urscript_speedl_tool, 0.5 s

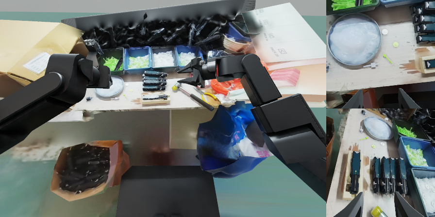R 70 376 366, -87 44 22, 2 -41 91, 36. L -220 358 321, 2 87 49, 100 0 -5, 39. Base. Camera 528, 0 87 50, 100 0 0

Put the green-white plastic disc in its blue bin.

speedl(in_tool([0.007, 0.002, -0.001, -0.01, 0.00, -0.02]), a=5) # right
rq_move(162) # right
speedl(in_tool([0.000, 0.000, 0.000, 0.00, 0.00, 0.00]), a=5) # left
rq_move(154) # left
set_base([0.000, 0.000, 0.000])
